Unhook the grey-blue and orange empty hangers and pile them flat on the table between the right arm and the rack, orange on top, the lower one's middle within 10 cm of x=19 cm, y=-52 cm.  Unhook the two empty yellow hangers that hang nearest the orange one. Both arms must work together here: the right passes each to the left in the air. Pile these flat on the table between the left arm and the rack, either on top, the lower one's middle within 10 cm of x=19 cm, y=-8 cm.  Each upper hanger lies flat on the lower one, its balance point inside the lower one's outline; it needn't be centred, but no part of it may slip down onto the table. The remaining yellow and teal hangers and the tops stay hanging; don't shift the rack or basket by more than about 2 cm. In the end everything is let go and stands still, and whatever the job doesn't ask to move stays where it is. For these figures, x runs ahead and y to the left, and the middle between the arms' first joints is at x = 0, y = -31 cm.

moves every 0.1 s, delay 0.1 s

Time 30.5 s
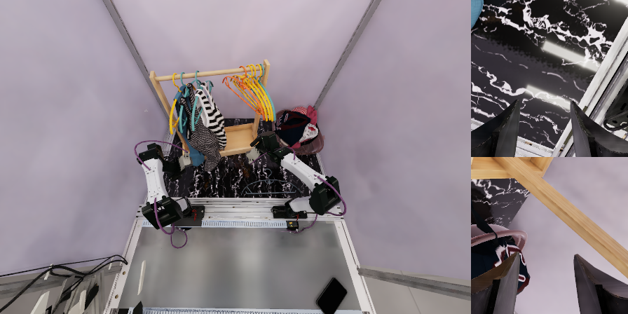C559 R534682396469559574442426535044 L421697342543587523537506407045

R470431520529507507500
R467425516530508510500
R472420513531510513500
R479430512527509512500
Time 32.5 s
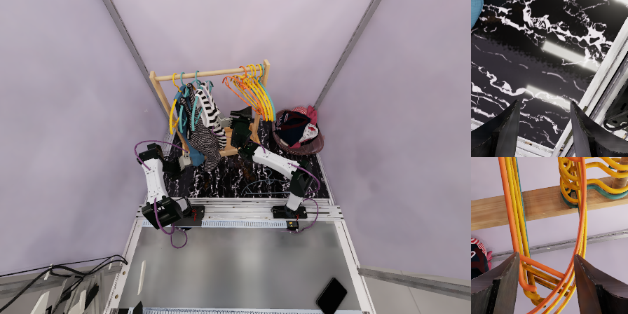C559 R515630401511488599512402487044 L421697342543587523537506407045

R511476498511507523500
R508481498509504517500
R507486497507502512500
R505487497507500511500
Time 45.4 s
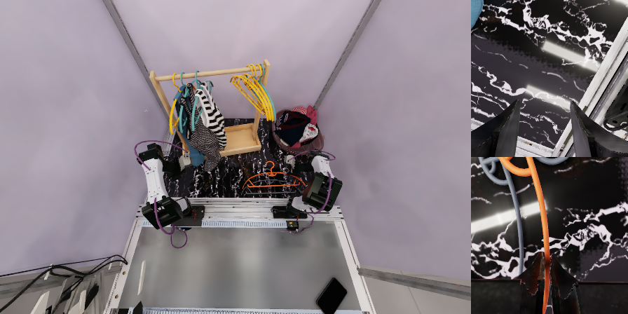C559 R580721354439576520529499596005 L421697342543587523537506407045

R495500495
R498500498
hold
hold
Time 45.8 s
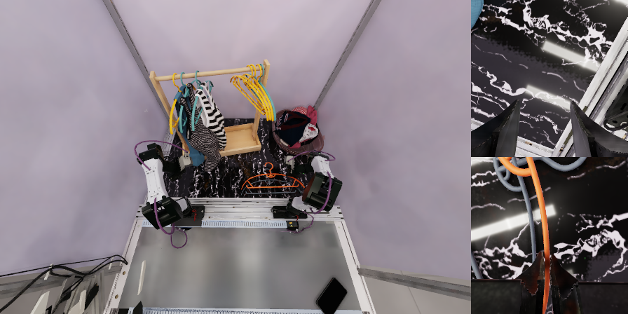C559 R579721352436575518530502595005 L421697342543587523537506407045

hold
R500509500
R500516501
R500516502
R503516506
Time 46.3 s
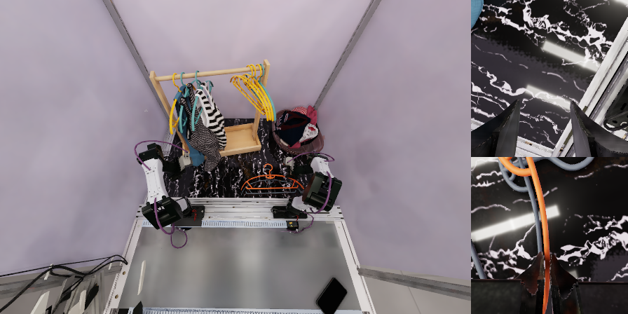C559 R578723350435575516530505595005 L421697342543587523537506407045

R504514509504500498496
R504514508504500498496
R504512508503500498496
R504510508504500498496
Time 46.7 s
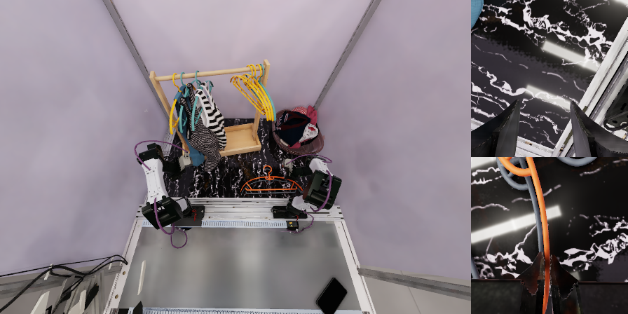C559 R578728350435575516530505595005 L421697342543587523537506407045

R504510508504500498496
R503511507503500498496
R503510508503500498496
R504507508503500498496
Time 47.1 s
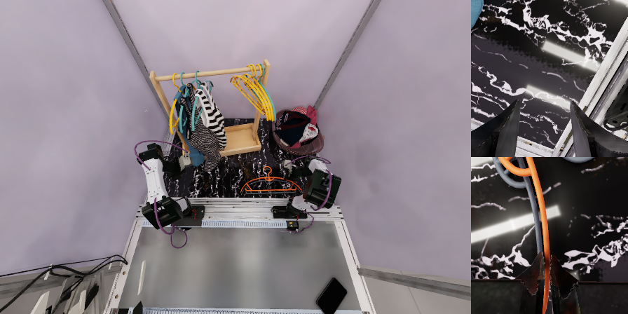C559 R578730350436575516530505595005 L421697342543587523537506407045

R503504508503500498496
R503503507503500498496
R503502506
R502502505
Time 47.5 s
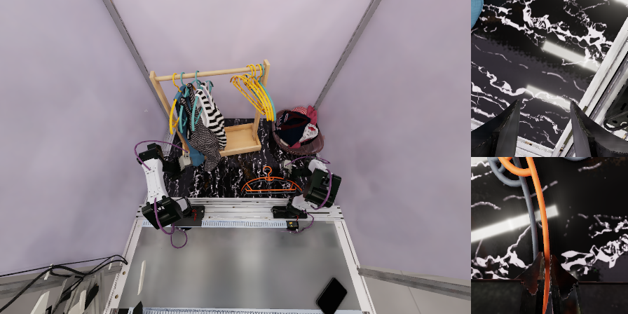C559 R578731350436575517530504595005 L421697342543587523537506407045

R502501506
R502501505
R502501503
R501501502
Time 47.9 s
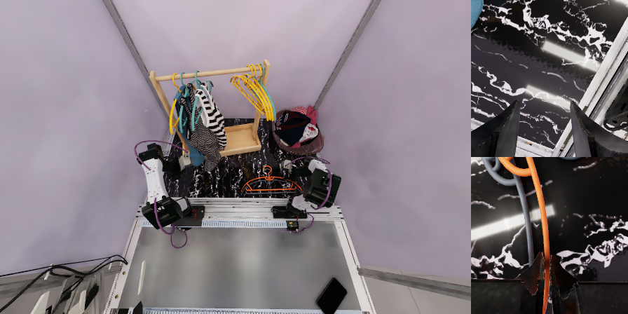C559 R578732351437575519529501596005 L421697342543587523537506407045

hold
hold
hold
hold
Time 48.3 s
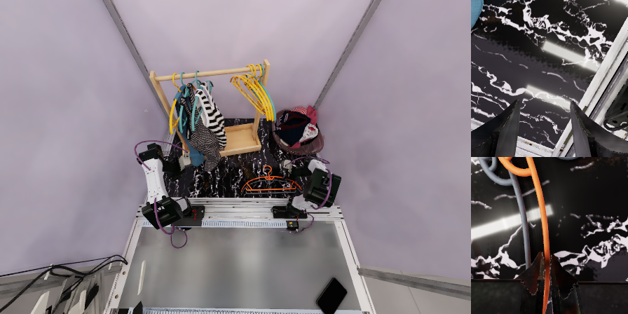C559 R578732352437575519529501596005 L421697342542587523537506407045

R500500499499500500514
R500500499499500500512
R500500499499500500511
hold
hold
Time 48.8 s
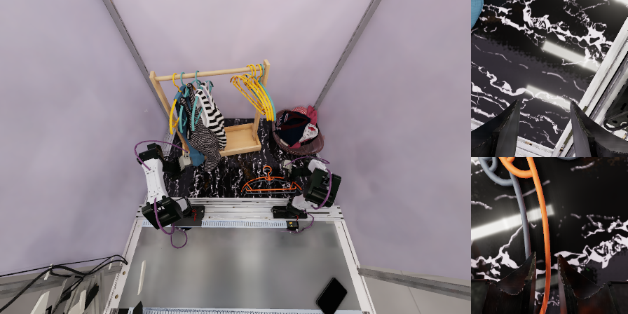C559 R578732352437575519529501596016 L421697342542587523537506407045

hold
R501490500
R501480500
R501465504502498498528
R502452509506496495528
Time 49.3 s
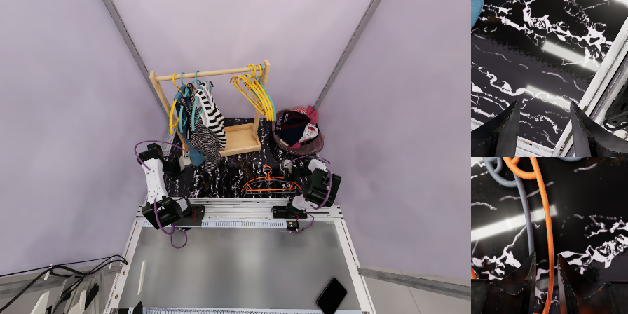C559 R578730351436575517529503596021 L421697342542587523537506407045

R500453516511492491520
R499461519514489488500
R498472521515487485500
R499477525517487483500
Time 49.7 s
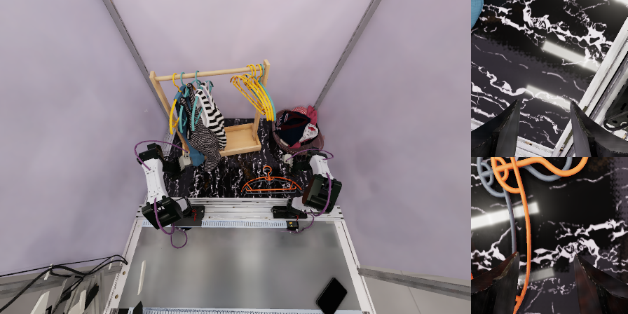C559 R577718357439577521522491597044 L421697342543587523537506407045

R500476531520487481500
R501474537523487480500
R501472542526487479500
R501470545528488479500
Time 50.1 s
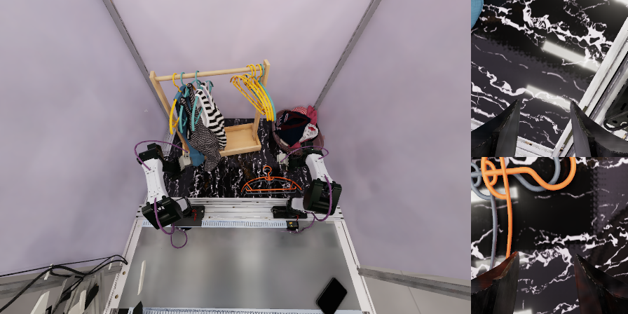C559 R573714361445581521508481598044 L421697342542587523537506407045

R499468547529488479500
R497465549530489480500
R495462551531490480500
R493460551532490480500
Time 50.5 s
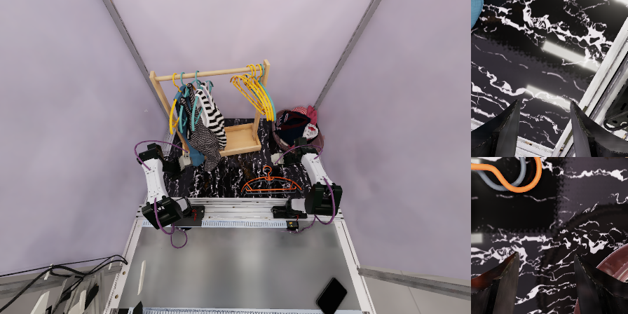C559 R569709371454584529488461591044 L421697342542587523537506407045

R490456551533491480500
R488452552535492481500
R485448552536493482500
R483444552537494483500
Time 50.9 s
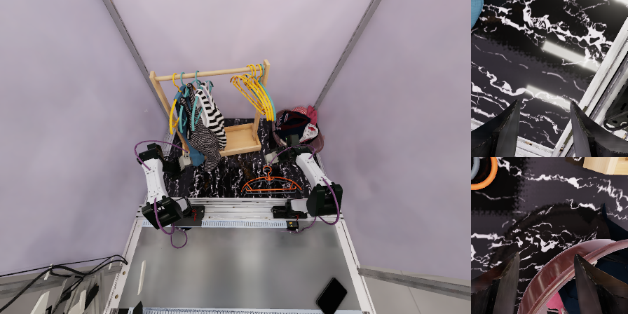C559 R562705380462583541469447579044 L421697342542587523537506407045

R480440551538496484500
R477436550539497485500
R473433548539499486500
R471431546539501487500
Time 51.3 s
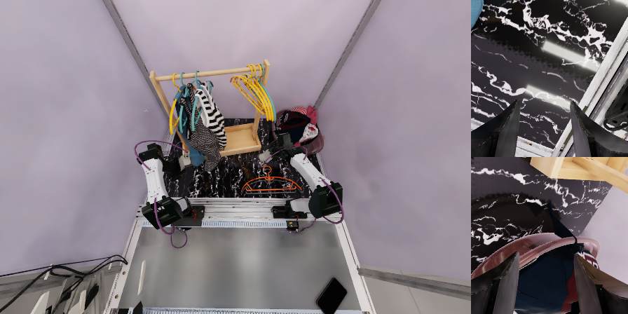C559 R553696389468576557454435561044 L421697342542587523537506407045

R468427543540504490500
R481438534533506494500
R480433531534508497500
R479426528535511500500
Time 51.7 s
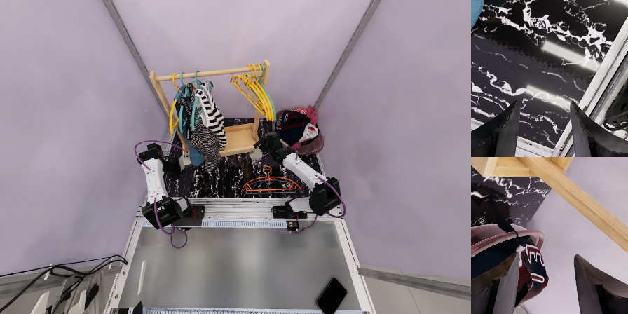C559 R540687396471564571444428542044 L421697342542587523537506407045

R484433524531510501500
R477426520532510504500
R481420517533513508500
R489428516529513508500
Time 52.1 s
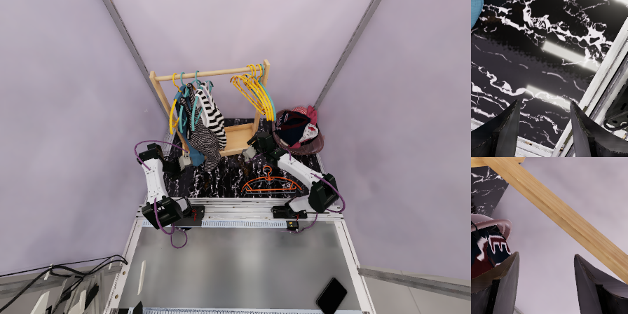C559 R532679399473552581443424530044 L421697342542587523537506407045

R484424511531513510500
R488421506530516514500
R485414502532518517500
R491425500527515516500
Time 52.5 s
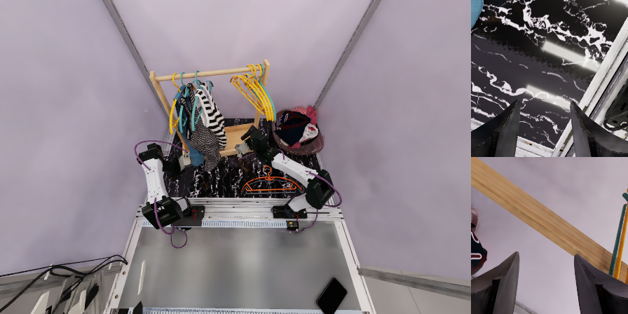C559 R524668401477535591446418518044 L421697342542587523537506407045

R501427498525517520500
R508430498524519523500
R509430496523521527500
R509432493522520531500
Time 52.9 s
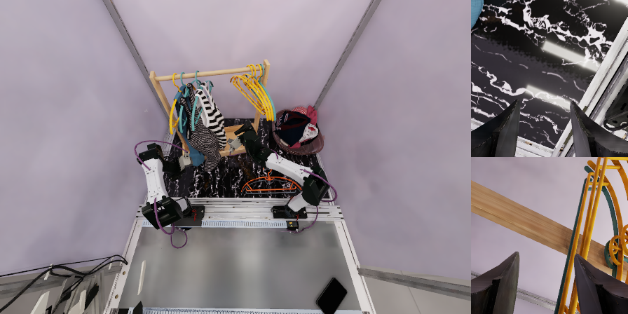C559 R516653401483514598457410505044 L421697342542587523537506407045

R515437492520520533500
R522440493519521535500
R524445493518520536500
R524451493516519537500
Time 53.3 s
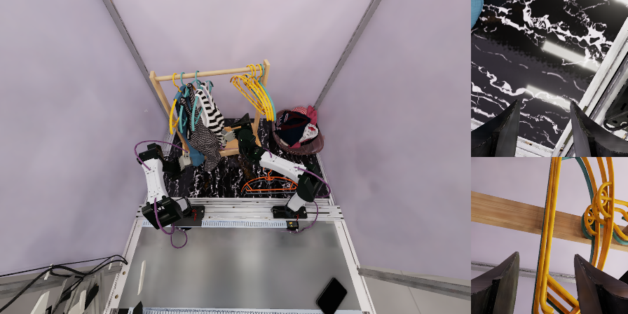C559 R514641400494498600476403497044 L421697342542587523537506407045

R524455492515518537500
R524458492515517538500
R525460493515516538500
R525463495514515537500
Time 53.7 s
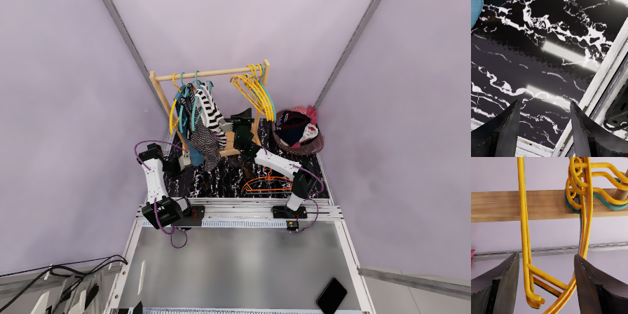C559 R516632400509488599500401488044 L421697342542587523537506407045

R525467496513513534500
R524470497512512531500
R522478496510509524500
R520483496507508518500
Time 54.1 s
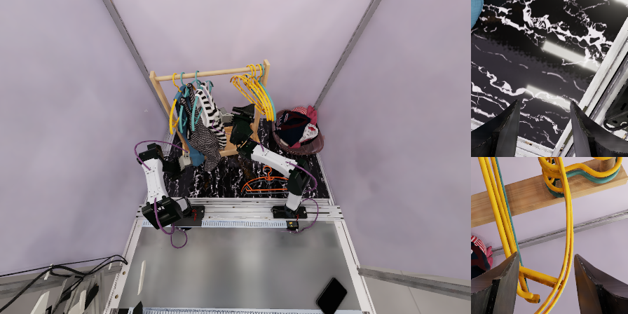C559 R518626401520483597519404479044 L421697342542587523537506407045

R517488495505506513500
R516489495505505511500
R515489496505505510500
R515489496505505510500
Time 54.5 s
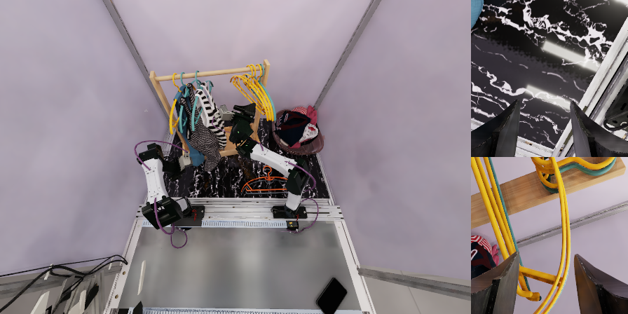C559 R519625401524482596526406476044 L421697342542587523537506407045

R512490496504504509500
R510491497503503507500
R506495499502502504500
R503499500
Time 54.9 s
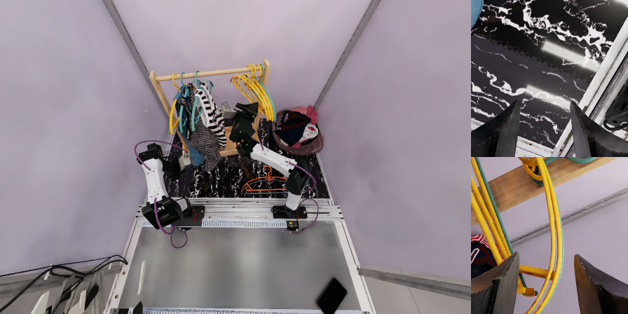C559 R521622399528481594532409472044 L421697342542587523537506407045

hold
hold
R499502501
R498502501
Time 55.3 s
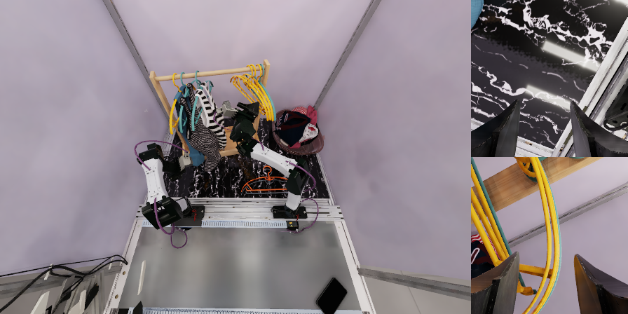C559 R522621399529480594534411471044 L421697342542587523537506407045

R498502501
R498502501
R498502501
R498502501
R498501501
R499501501
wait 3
R500499506499500495500
R502498511498501492500
R504496517498503488500
R504494520498503487500
R501491515499501490500
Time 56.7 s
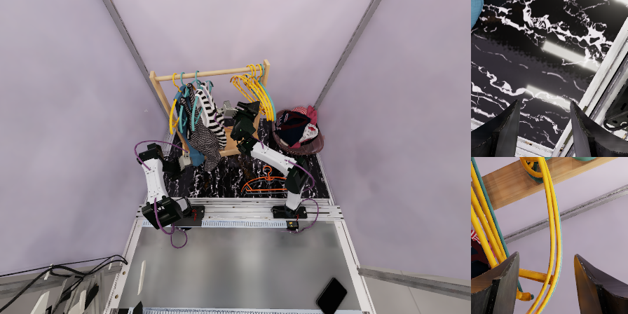C559 R524622403531481593526407472044 L421697342542587523537506407044

R501489512500500493500
R501488509501499495500
R501488509502499497500
R501491508
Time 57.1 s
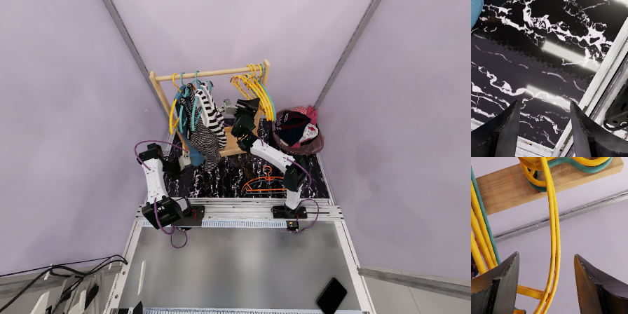C559 R525622407531480593517405474044 L421697342542587523537506407044

R500492508
R500492507501499499500
R501492508
R502492508
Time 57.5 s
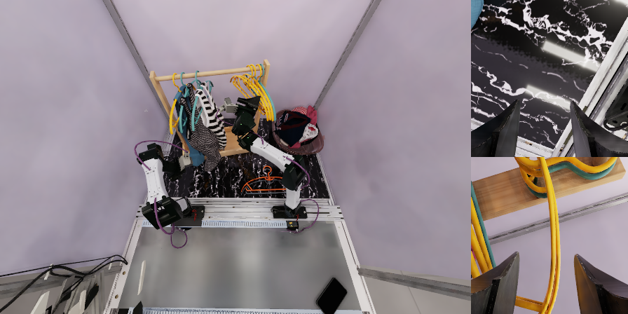C559 R525621409531479593515405474044 L421697342542587523537506407044

R501493506
R499494503
R498494501502498501500
R498494500502498502500
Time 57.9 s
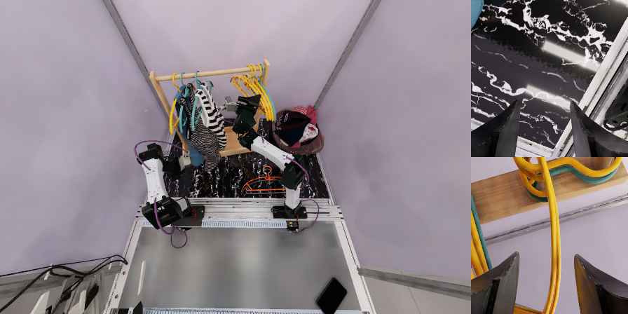C559 R526621411531480593513404474044 L421697342542587523537506407044

R499493499502498502500
R499493499502499502500
R499494499502499502500
R500495499502499502500
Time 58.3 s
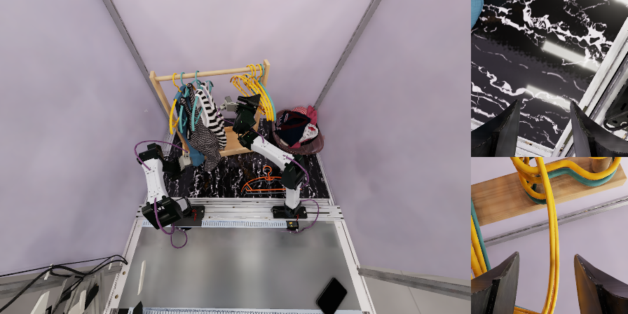C559 R526620412530479593514404474044 L421697342542587523537506407044

hold
hold
hold
hold
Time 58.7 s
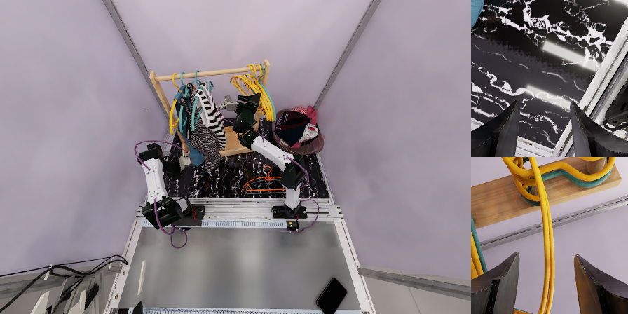C559 R526619412530478593514405473044 L421697342542587523537506407044

R500500499500500501460
R500500499500500501460
R500500499500500501469
hold
